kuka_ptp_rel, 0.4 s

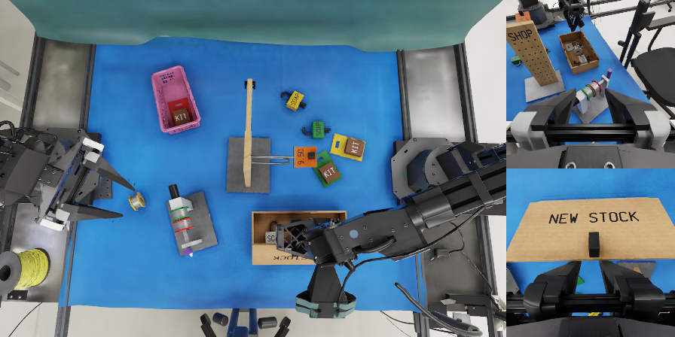R joints 25 3 15 1 70 -66, -150 -139 146, 0 -1 -100, -1 100 -1, 26. L joints -19 -57 62 -4 16 3, -94 213 248, -31 -84 -44, -94 35 1, 43. Camera -132 -15 771, 19 0 -98, 2 -100 1

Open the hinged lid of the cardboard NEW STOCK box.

R: PTP_REL {A1 5.16, A2 2.93, A3 -4.64, A4 -0.09, A5 1.71, A6 5.26}
R: GRIP(26.0)
L: GRIP(42.6)
